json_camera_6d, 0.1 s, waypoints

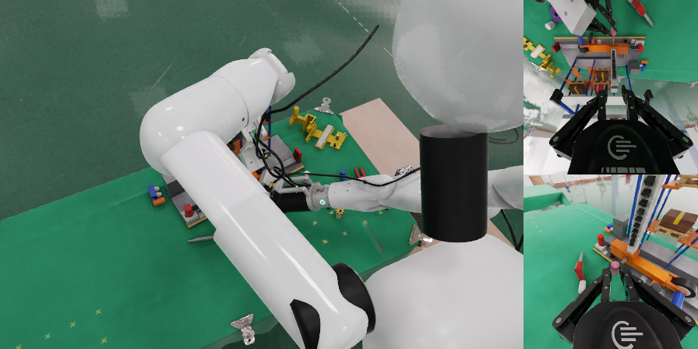R -63 80 1307, -84 9 54, 27 -79 55, 17. L -95 -78 1149, -24 20 95, -84 44 -31, 32. Camera 1196, 0 -57 -82
{"right": {"position": [-0.063, 0.080, 1.307], "rotation": [-0.475, -0.603, -0.641, 0.268, -0.793, 0.547], "gripper": 0.017}, "left": {"position": [-0.095, -0.078, 1.149], "rotation": [0.482, 0.874, -0.061, -0.842, 0.443, -0.308], "gripper": 0.032}}

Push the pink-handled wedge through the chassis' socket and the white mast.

{"right": {"position": [-0.065, 0.078, 1.309], "rotation": [-0.473, -0.611, -0.635, 0.279, -0.788, 0.549], "gripper": 0.000}, "left": {"position": [-0.095, -0.078, 1.149], "rotation": [0.482, 0.874, -0.059, -0.845, 0.446, -0.294], "gripper": 0.033}}
